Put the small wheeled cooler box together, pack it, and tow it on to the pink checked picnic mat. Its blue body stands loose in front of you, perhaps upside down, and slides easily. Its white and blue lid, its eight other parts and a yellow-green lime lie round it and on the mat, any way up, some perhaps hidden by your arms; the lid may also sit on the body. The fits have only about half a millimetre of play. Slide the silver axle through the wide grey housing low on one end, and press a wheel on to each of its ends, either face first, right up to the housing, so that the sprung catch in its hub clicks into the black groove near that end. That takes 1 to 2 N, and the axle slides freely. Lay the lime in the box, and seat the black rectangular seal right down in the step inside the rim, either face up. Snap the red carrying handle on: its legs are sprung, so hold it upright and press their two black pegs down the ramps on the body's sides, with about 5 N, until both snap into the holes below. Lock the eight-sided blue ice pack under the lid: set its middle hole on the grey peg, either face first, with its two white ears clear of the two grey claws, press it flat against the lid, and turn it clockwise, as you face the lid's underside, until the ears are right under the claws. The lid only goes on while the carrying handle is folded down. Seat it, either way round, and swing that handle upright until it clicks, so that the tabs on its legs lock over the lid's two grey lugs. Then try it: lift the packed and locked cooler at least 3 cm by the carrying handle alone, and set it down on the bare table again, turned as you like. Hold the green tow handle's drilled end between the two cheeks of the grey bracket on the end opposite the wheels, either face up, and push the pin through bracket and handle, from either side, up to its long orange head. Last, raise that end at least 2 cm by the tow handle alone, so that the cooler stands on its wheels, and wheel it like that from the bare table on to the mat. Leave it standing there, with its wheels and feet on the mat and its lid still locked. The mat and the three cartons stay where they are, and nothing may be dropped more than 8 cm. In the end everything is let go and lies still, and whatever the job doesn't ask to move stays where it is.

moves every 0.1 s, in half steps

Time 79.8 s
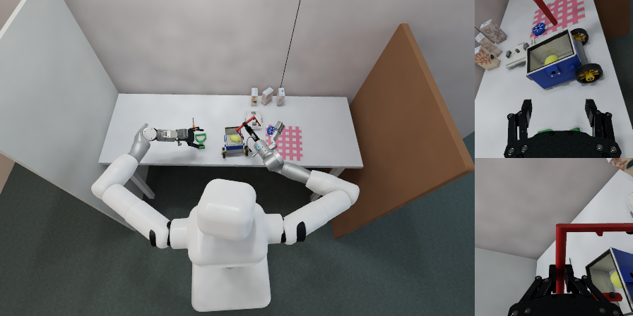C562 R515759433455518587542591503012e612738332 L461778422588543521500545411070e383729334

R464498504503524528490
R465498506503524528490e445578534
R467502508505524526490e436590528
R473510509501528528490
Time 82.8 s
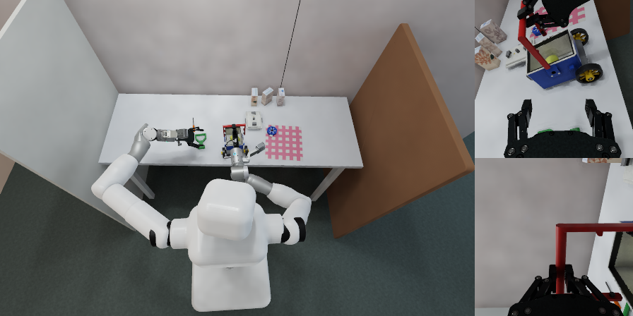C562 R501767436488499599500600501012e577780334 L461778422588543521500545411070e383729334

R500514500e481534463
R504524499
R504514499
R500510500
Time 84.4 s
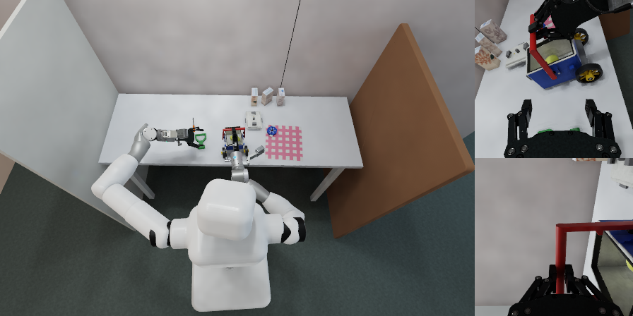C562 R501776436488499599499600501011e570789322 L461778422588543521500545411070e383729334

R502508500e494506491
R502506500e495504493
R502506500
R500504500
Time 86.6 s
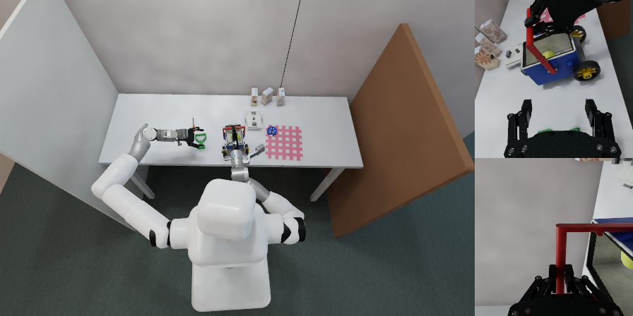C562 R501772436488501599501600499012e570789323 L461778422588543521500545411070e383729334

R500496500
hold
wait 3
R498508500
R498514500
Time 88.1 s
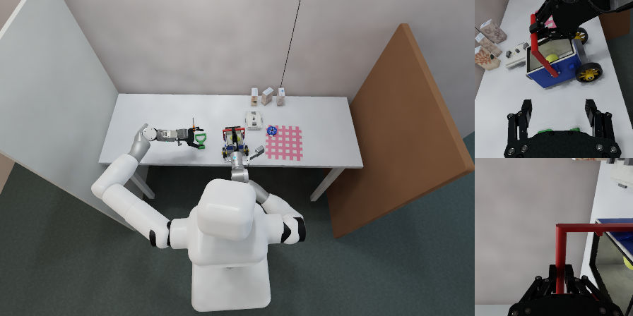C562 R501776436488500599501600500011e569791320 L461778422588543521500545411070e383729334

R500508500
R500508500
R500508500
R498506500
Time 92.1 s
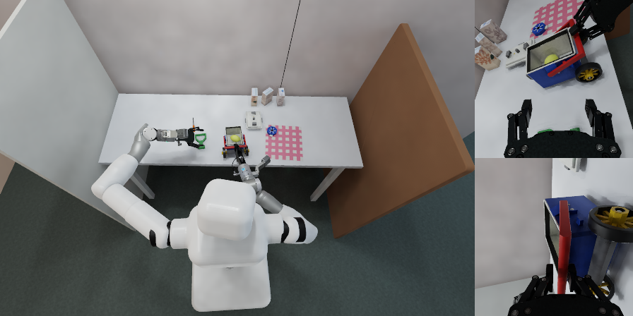C562 R504789418471521593503598478019e583789306 L461778422588543521500545411070e383729334

R499516494508500501500
R499522494506500501500
R499520494504500501500
R497520494504500501500
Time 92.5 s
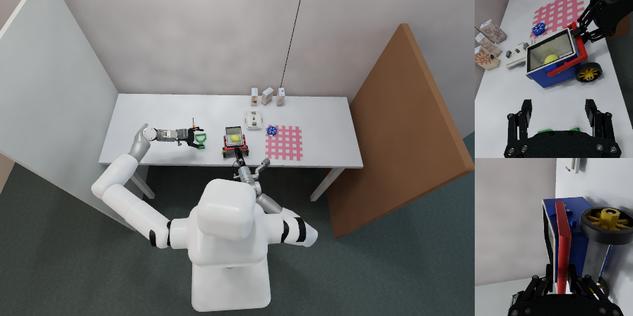C562 R504792417472516595502599484019e582790303 L461778422588543521500545411070e383729334

R497520494506498499500
R497518494504498499500
R499512496
R500506498
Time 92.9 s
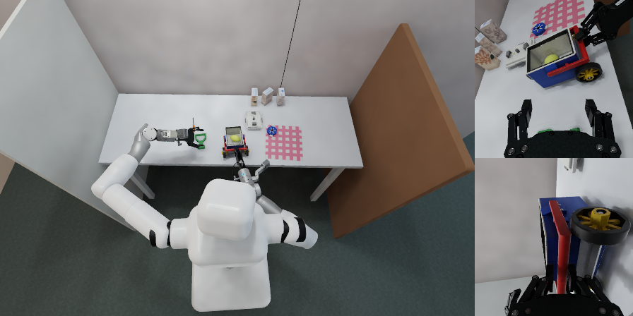C562 R504794417471514595502599486019e582790301 L461778422588543521500545411070e383729334

hold
hold
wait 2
R508472486501498494500
R517444473500498486500
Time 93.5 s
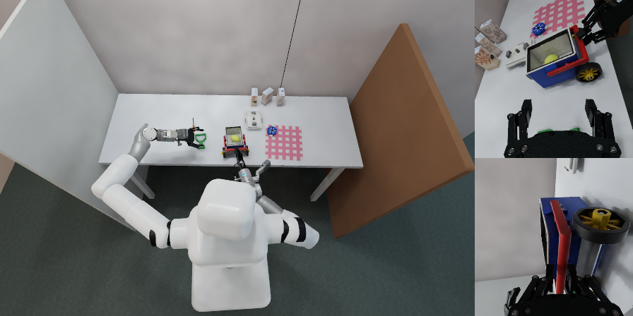C562 R505794416471515594504599485019e584789301 L461778422588543521500545411070e383729334

R520414498502494475500
R518402533502492467500
R522406553504492463510
R522418555504492463510
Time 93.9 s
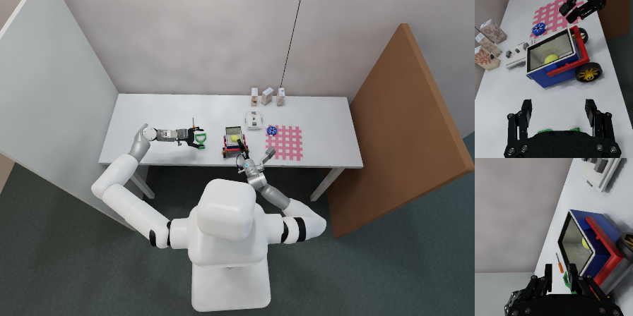C562 R509778420471525592531594484024e591782315 L461778422588543521500545411070e383729334

R524434557504492463507
R524442557504492463500e507466560
R529458558504494463500e503468552
R529464558504494463500
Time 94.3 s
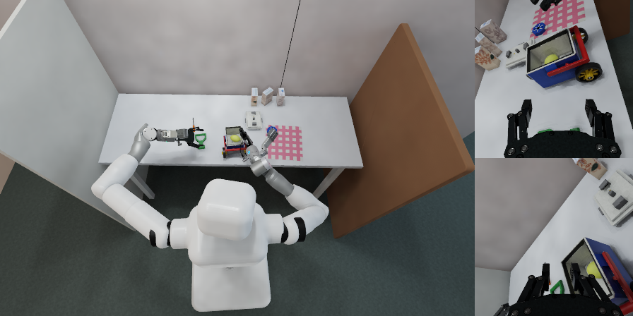C562 R514769431473532591556582488028e593774327 L461778422588543521500545411070e383729334

R528476556501494461500
R526480554500494464500
R524490555500492464500
R526494556501492461500
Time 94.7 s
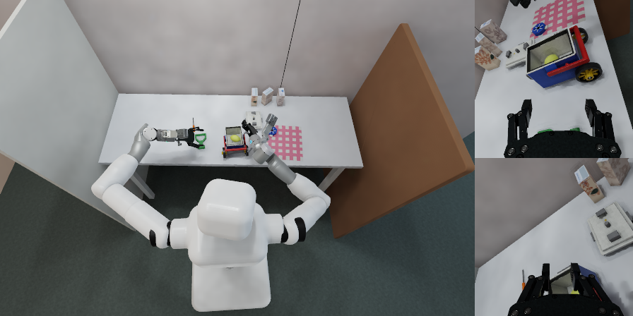C562 R518768442477540589577564492028e594767335 L461778422588543521500545411070e383729334

R528504556501494461500
R526508556501494461500
R524518555499492462500
R522524553499492462500
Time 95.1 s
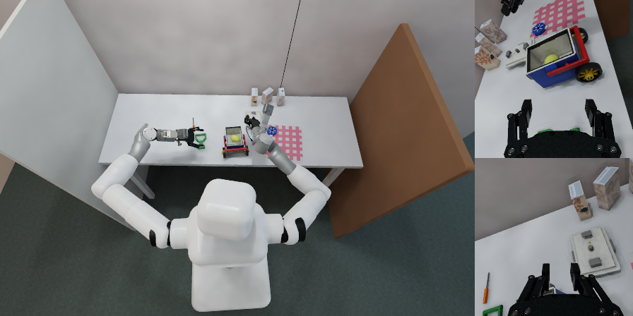C562 R524771452484545588592540496028e593761342 L461778422588543521500545411070e383729334

R524534553500494464500
R522542553500494464500
R514528532500496478500
R511532527499496482500
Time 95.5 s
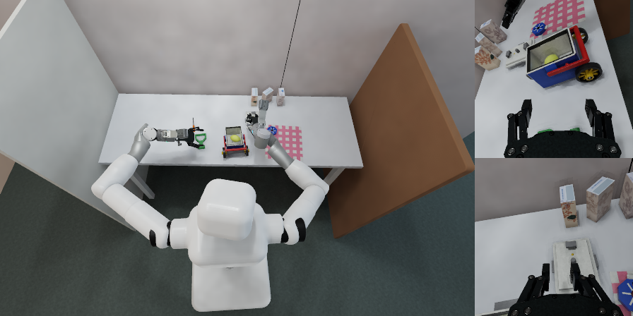C562 R528778461490548587598520500028e590758346 L461778422588543521500545411070e383729334

R514544532500494476500
R516552534499496474500
R509546527499498484500
R504536520498498490500
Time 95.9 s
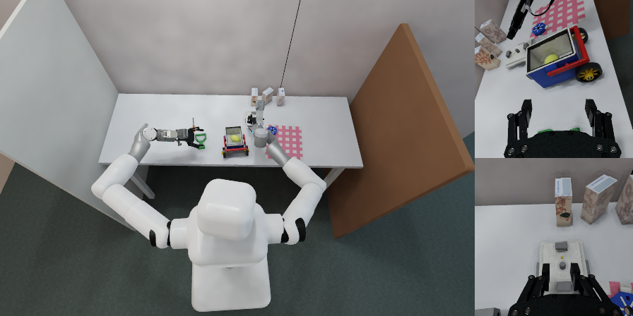C562 R530788466495550586600505503028e587758349 L461778422588543521500545411070e383729334

R503530516501498494500
R502522514501498496500e486512502
R502518510499500496500
R499516506
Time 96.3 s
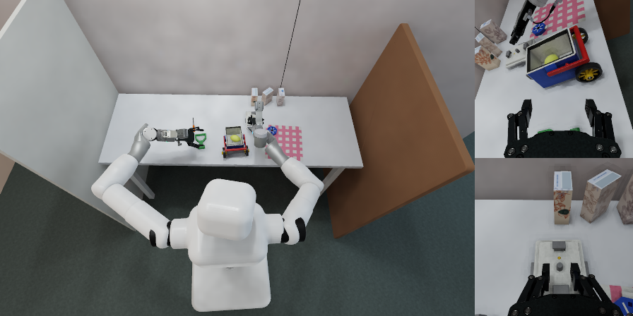C562 R531793469496550586600502504028e585759349 L461778422588543521500545411070e383729334

R499512506502500498500
R499514506
R501516506499500496500
R499514506
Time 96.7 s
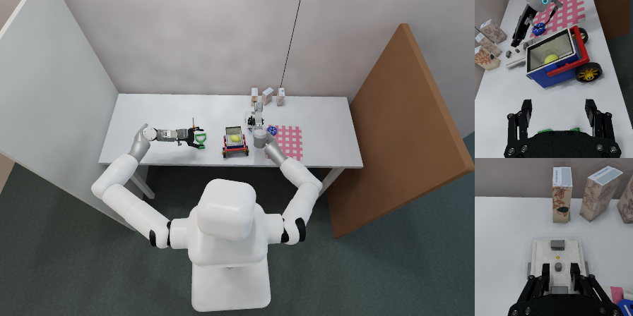C562 R531796470497550586600500503028e584760349 L461778422588543521500545411070e383729334

R499506504
hold
R498496502
R498496502
R498496502
R498496502
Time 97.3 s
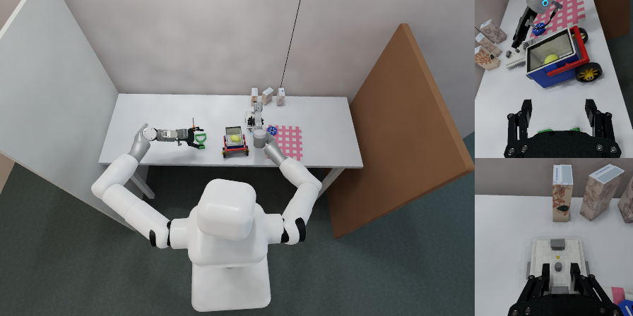C562 R531797470497550586600500504028e584760350 L461778422588543521500545411070e383729334

hold
hold
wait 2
R499516506
R499532514
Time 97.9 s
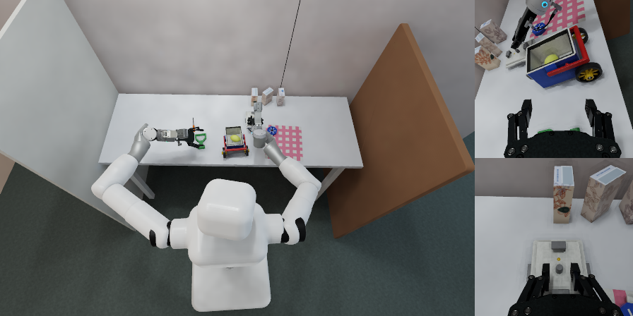C562 R531798472497550587600500504028e583760350 L461778422588543521500545411070e383729334

R499540518498500500492
R501540518498500500492
R502526514498500500495
R503514508
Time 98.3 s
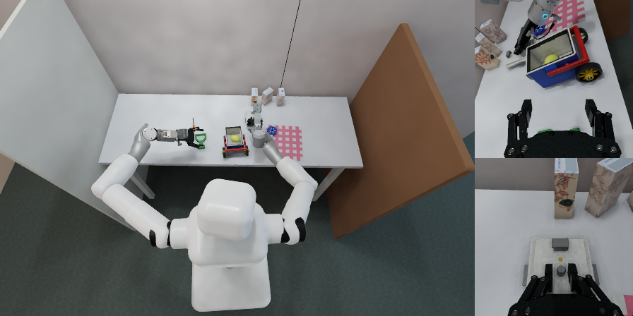C562 R531804475496551586600500504021e579761351 L461778422588543521500545411070e383729334

R501502504
hold
R500502498500500498479
R502502498500500498479
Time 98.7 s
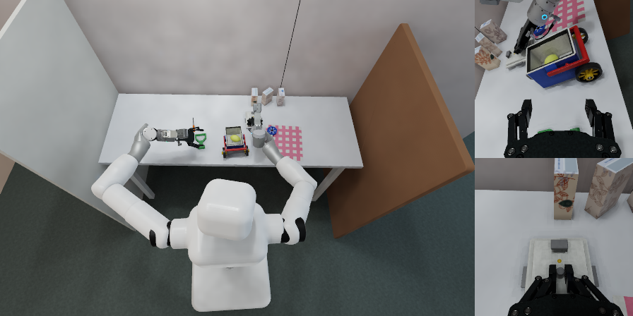C562 R531804475496551586600500504012e579761352 L461778422588543521500545411070e383729334

R500502500500500500489
R500502500500500500489
R502502500500500500489
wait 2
R494474489497494505490 L508498499514500498492
R488446480495486509490 L518496497530502497492
R490442488499488508490 L515500491522504498495
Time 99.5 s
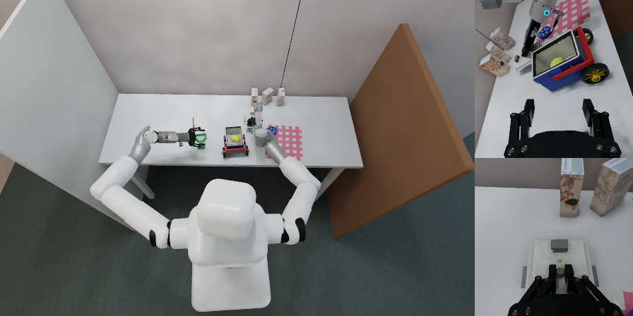C562 R529800472490553584599503510012e583759350 L463777422589539525500556417063e382729332

R485440482499484514490 L517498491524504496500
R474442466492476522490 L522496496534504496500
R478432465494472521490 L527498491536504496500
R476434466494472521490 L527496491538504495500
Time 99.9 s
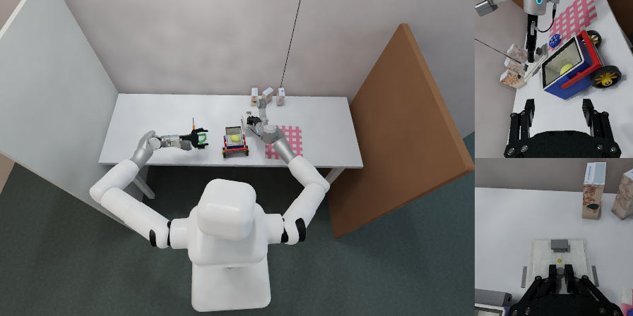C562 R525791466471555578596516524012e590756348 L467776421590531531499572431063e381731331

R477440461492472522490 L525496490537504493500
R477440461494472523490 L525496490535506494500
R477442463494474523490e520490488 L525498490536506496500
R477444463492474522490e515492491 L527496491536504496500
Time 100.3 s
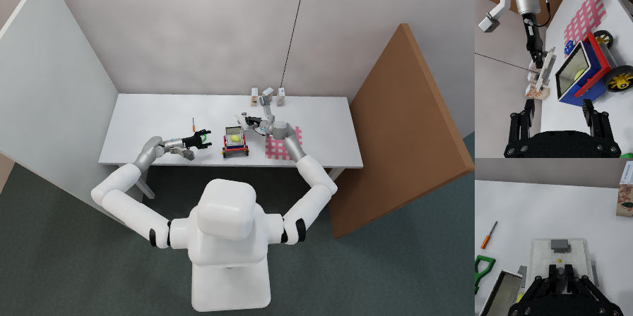C562 R518780456444553564583535543012e597752345 L472774420592517535500590457063e380735330

R477448461492472522490 L531496490535504494500
R482450465492474522490 L529496491537506493500
R482450467492474522490 L529496491538506495500
R480450465492474522490 L527496493536504496500
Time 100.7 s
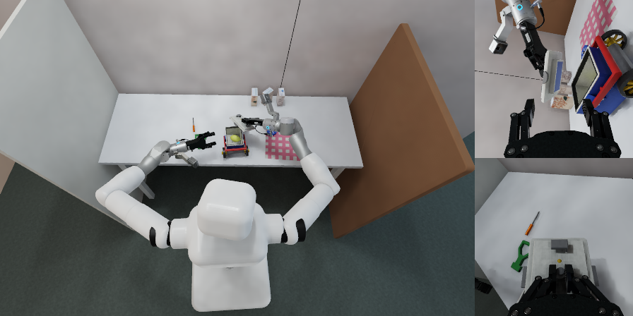C562 R513772447425547546566551556012e598749345 L478773418594503535502599484063e382741330

R482456465492474522490 L527496493536504496500e513538506
R479458463492474522490 L527498493536504496500e518540507
R479460463492474522490 L526496495537504493500
R475460462492472522490 L527498493537504493500
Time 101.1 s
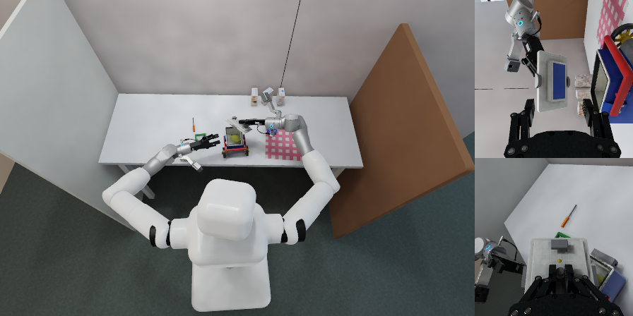C562 R509765440412538529547562562012e598747346 L482771417595493532505599509063e385746332

R477464463490472522490 L528498495535504494500
R477466463490472522490 L527496493536504496500
R477472463492474522490 L528494495538504495500
R478478467491476520490 L525496493534504496500
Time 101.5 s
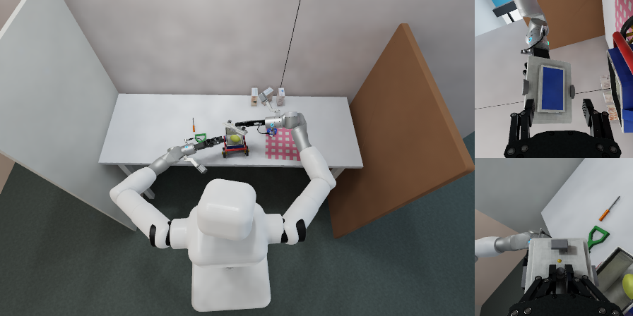C562 R503759430403523505520574564012e593746350 L488770416595480524509592539063e390751336

R486486480494484513490 L518500497522504496500
R495490495499494504490 L518498497524504496500
R500492502 L524496496532504496500
R498492500 L520498496520502498500
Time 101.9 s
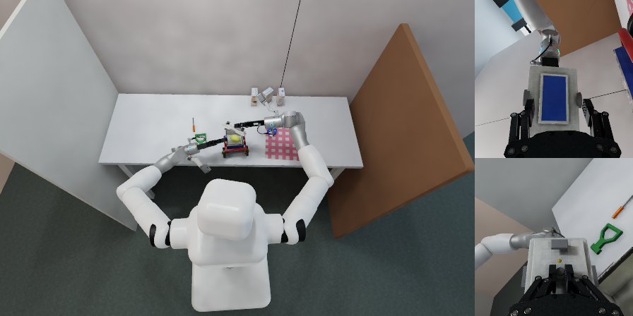C562 R502758428402520500515575564012e592745352 L491769415595474518513583555063e395754339

R498492500 L514496501510500498500
R498494500e506488501 L511494504510502498500
R498492500e506486501 L515492505510502498500
L514490508510500498500
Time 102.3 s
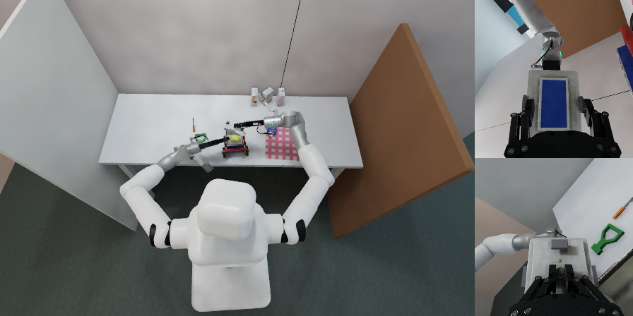C562 R502757428402520500515575564012e592744352 L494769415595472515514579560063e397754341

L513488506510502498500
L513490506508502501500
L511492504506500501500e509510503
L506494501e506510497
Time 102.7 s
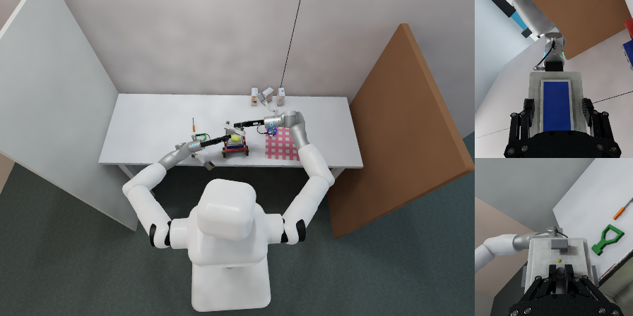C562 R502757428402519500515575564012e592744352 L495767416595471513514575564063e399755342

hold
hold
hold
hold
L510488508
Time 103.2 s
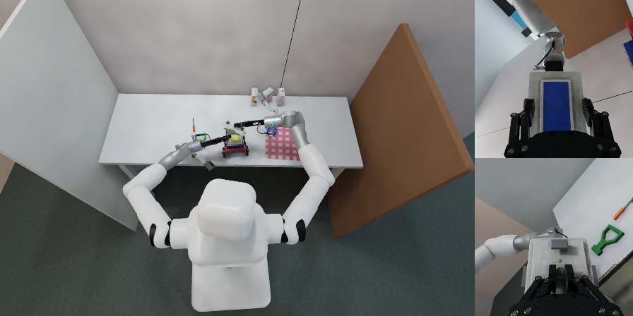C562 R502757428402519500515575564012e592743352 L496767416595471513514576564063e400756342

L518476519500500498500
L521468525
L519472525
L513480518
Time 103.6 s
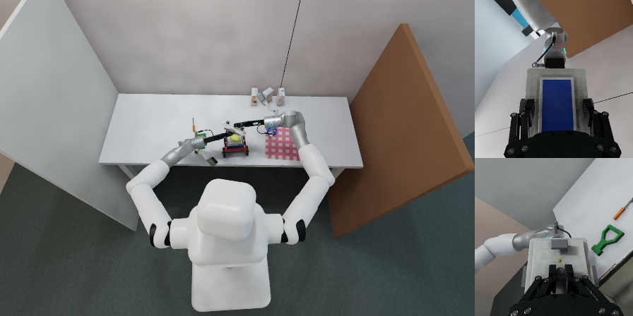C562 R502757428402519500515575564012e592743352 L500762420595471513515576564063e402755345

L508486511
L501494506
L499496504
L498496502500498500460
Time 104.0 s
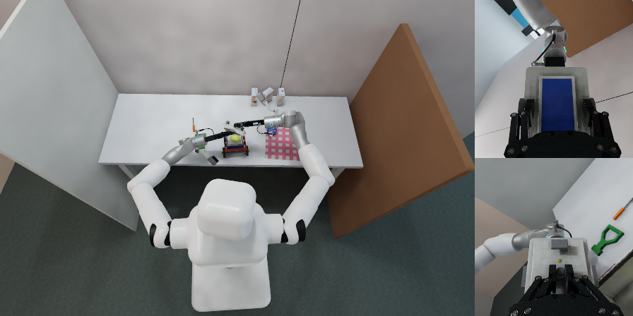C562 R502757428402519500515575564012e592743352 L501762421595471514514576564057e403755346

L500496502500500500460
L498496502500500498460
L496498503500500500460
L496498503500498500460
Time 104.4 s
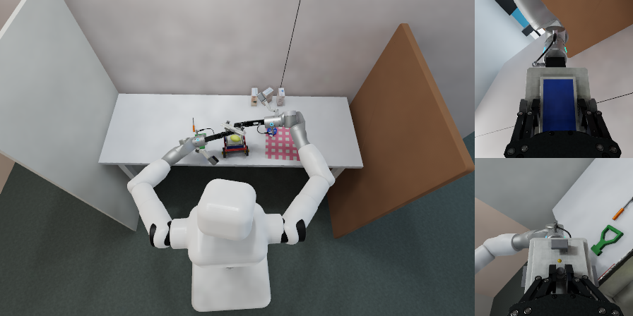C562 R502757429402519500515575564012e592743352 L501761421595471513515576564048e403755346

L498498502500498500460
hold
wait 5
R500502498500500500517
R500502498500500500517
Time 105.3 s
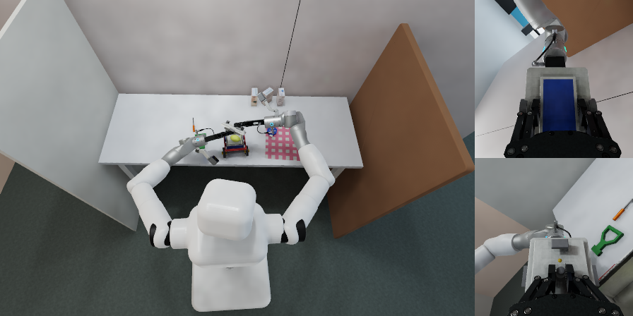C562 R502757429402519500515575564013e592743352 L501761421595471514514576564048e403755346

R500502498500500500514
R500506498 L501498496
R500504498 L502498498
R500504500
hold
R521488515
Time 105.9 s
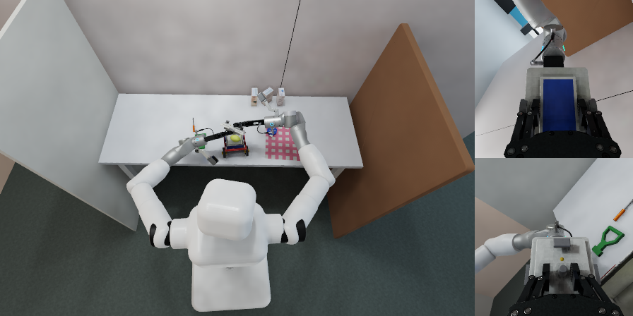C562 R502757428402519500514575564027e592743352 L500761421595471514514576564048e403754345

R542470529
R538468530
R533496525500514490540 L486506499487500504490
R534526520496522478540 L469514499471498509490
